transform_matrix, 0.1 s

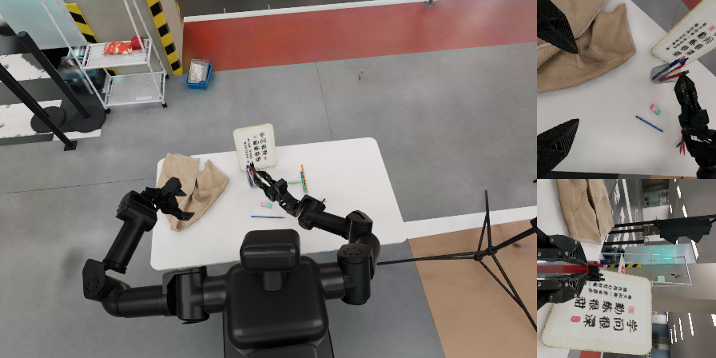R 596 19 120, 81 57 -14, 57 -82 -3, 13. L 445 312 169, 22 -53 -82, -93 -38 0, 95. Camera -156 10 1437, 48 -3 -88, -11 -99 -2
right matrix: 0.128 0.569 0.813 0.596 0.058 -0.822 0.566 0.019 0.990 -0.025 -0.138 0.120; gripper: 0.013
left matrix: 0.308 -0.926 0.221 0.445 -0.758 -0.379 -0.531 0.312 0.575 -0.004 -0.818 0.169; gripper: 0.095

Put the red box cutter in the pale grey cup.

right matrix: 0.171 0.567 0.806 0.601 0.070 -0.823 0.564 0.021 0.983 -0.040 -0.180 0.117; gripper: 0.008
left matrix: 0.307 -0.926 0.221 0.445 -0.758 -0.378 -0.531 0.312 0.575 -0.005 -0.818 0.169
